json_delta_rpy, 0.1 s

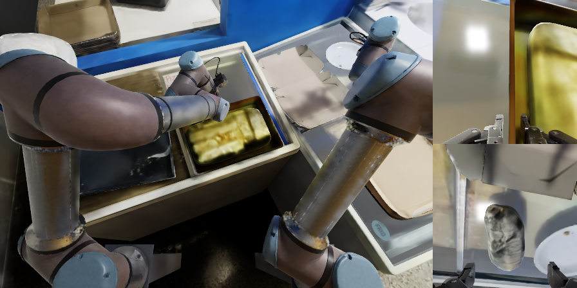R 782 -683 146, 35 -54 -77, 84 54 0, 88. L 643 -5 15, 4 -34 -94, -94 -34 8, 25. Camera 65 9 753, 48 0 -88, 0 -100 0

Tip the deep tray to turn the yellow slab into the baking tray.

{}
